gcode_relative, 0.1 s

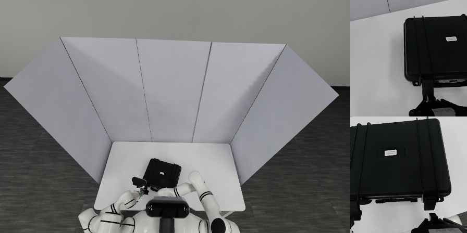R 237 18 120, 27 -1 -96, -24 -97 -6, 0. L 278 184 128, 43 -10 -89, -24 -97 0, 0. Camera -79 -13 1413, 65 -1 -76, 3 -100 3

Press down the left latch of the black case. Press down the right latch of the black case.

T1 G91 G1 X2.4 Y-0.4 Z-1.6 A0.1 B-0.7 C-0.3 S0.0
T2 G91 G1 X1.6 Y-0.3 Z-4.8
